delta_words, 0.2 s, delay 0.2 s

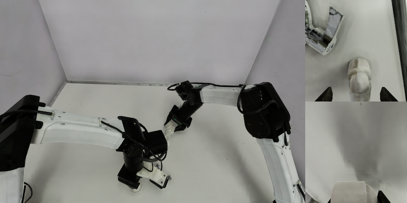R 95 644 554, -48 88 3, 80 45 -40, 48. L -46 617 296, 0 100 1, -39 1 -92, 61. Camera 682, 1 66 75, 100 -2 0

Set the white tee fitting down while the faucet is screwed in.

R right 3 down 6 away 12 tipaway 2 cw 1 tipleft 1 open 30 L left 6 down 38 near 5 tipnear 1 ccw 1 tipleft 1 open 1
